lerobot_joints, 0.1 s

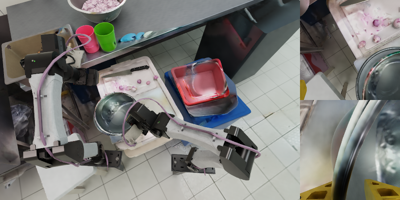R joints 63 75 45 -22 -2 -90, 154 74 113, 26 57 -78, 37 69 63, 24. L joints 13 77 97 -84 5 11, 270 275 298, 45 0 -89, 0 -100 0, 94. Camera -100 -28 840, 46 3 -88, 6 -100 0
{"right_j1.pos": 62.6, "right_j2.pos": 74.5, "right_j3.pos": 44.9, "right_j4.pos": -21.7, "right_j5.pos": -1.9, "right_j6.pos": -89.5, "right_grip.pos": 25, "left_j1.pos": 12.8, "left_j2.pos": 76.8, "left_j3.pos": 97.2, "left_j4.pos": -84.2, "left_j5.pos": 5.4, "left_j6.pos": 11.3, "left_grip.pos": 100}

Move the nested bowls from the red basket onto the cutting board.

{"right_j1.pos": 62.7, "right_j2.pos": 74.9, "right_j3.pos": 42.7, "right_j4.pos": -20.2, "right_j5.pos": -1.6, "right_j6.pos": -89.7, "right_grip.pos": 63, "left_j1.pos": 12.8, "left_j2.pos": 76.8, "left_j3.pos": 97.2, "left_j4.pos": -84.2, "left_j5.pos": 5.4, "left_j6.pos": 11.3, "left_grip.pos": 100}
